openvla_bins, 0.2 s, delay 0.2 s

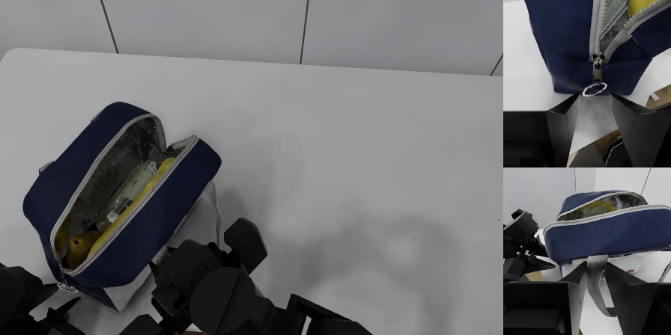R -107 115 546, -69 -32 65, 67 -62 40, 17. L -263 181 631, 37 -18 91, 87 40 -27, 36. Camera 673, 0 -57 -82

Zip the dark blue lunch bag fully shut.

128 128 128 128 128 128 0 129 126 129 128 128 128 107
